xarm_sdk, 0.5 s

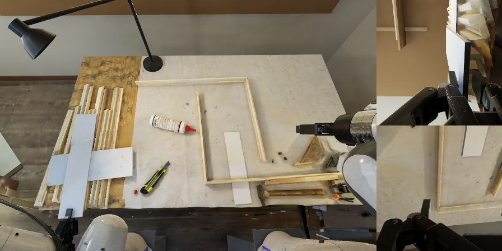R 361 -315 365, 41 14 -90, -6 99 13, 89. L 149 548 32, 100 1 1, 1 0 -100, 26. Camera 104 66 926, 44 0 -90, -1 -100 0
right.set_servo_cartesian([361.1, -315.4, 364.9, 171.7, 24.6, 179.8])
right.set_gripper_position(849)
left.set_servo_cartesian([149.3, 547.9, 31.9, -89.2, 0.3, -89.4])
left.set_gripper_position(251)

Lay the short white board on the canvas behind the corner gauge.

right.set_servo_cartesian([448.6, -168.7, 343.3, 146.1, 19.7, 182.7])
left.set_servo_cartesian([169.6, 540.7, 83.3, -89.8, -0.3, -93.5])
left.set_gripper_position(0)
